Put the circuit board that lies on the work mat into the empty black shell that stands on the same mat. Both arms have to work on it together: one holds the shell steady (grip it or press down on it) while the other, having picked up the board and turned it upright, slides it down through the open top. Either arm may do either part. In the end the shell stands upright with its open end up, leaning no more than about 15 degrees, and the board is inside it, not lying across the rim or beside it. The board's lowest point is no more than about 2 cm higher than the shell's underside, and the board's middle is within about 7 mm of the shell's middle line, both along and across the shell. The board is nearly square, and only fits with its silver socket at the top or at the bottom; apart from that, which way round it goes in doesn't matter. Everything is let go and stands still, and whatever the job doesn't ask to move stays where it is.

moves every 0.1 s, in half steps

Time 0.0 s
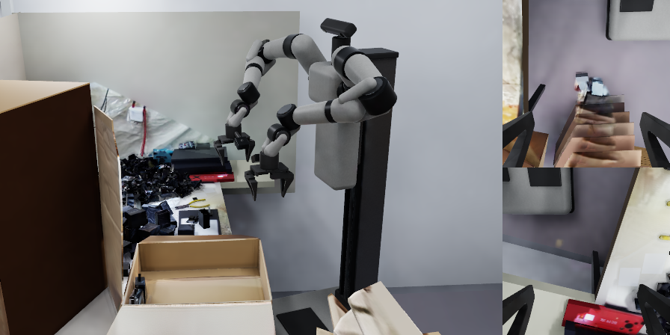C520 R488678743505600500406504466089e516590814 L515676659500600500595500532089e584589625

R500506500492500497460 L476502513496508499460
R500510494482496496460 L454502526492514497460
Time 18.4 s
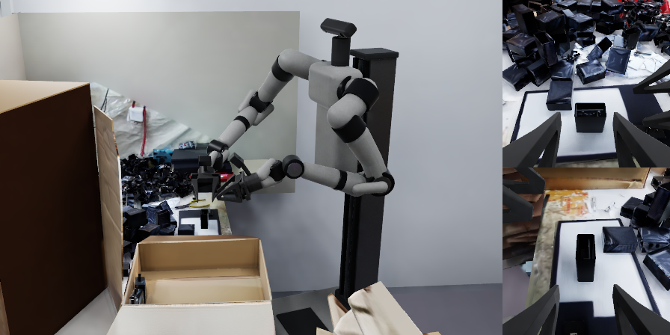C520 R464693693503538408400500497046e512635800 L475681677407536499499500600043e604672686

done
